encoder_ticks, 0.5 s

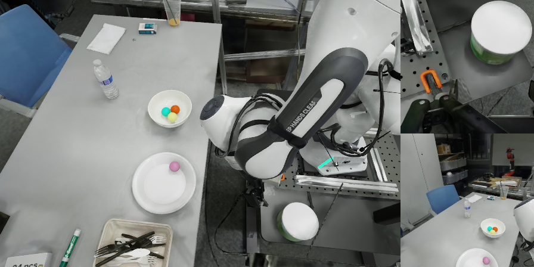R joints 15 -1 9 -159 33 127 16, 194 184 105, -55 24 -80, 35 94 4, 87. Camera 378 403 776, 5 -51 -86, -100 -9 0
2216,2041,2152,234,2420,3495,2235,87

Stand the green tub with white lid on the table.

2234,2123,2171,268,2459,3515,2248,87
